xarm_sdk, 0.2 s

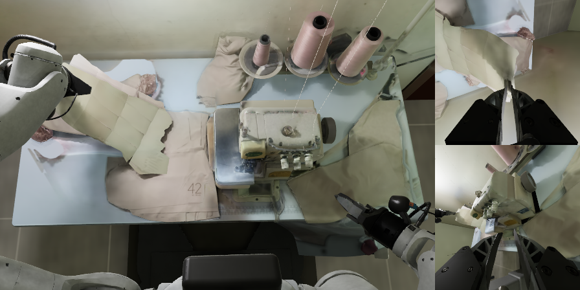R 219 -290 182, 62 59 -53, 0 -67 -74, 28. L 498 376 269, 40 20 -90, 18 94 29, 10. Camera 110 14 1064, 27 -1 -96, -2 -100 0
right.set_servo_cartesian([218.8, -289.7, 182.4, -125.3, -24.2, -30.2])
right.set_gripper_position(288)
left.set_servo_cartesian([498.0, 376.3, 268.9, 161.9, 19.6, 163.1])
left.set_gripper_position(100)

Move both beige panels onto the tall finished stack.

right.set_servo_cartesian([218.9, -289.7, 182.5, -125.3, -24.2, -30.2])
right.set_gripper_position(296)
left.set_servo_cartesian([515.1, 431.8, 224.5, 156.1, 18.3, 165.1])
left.set_gripper_position(0)
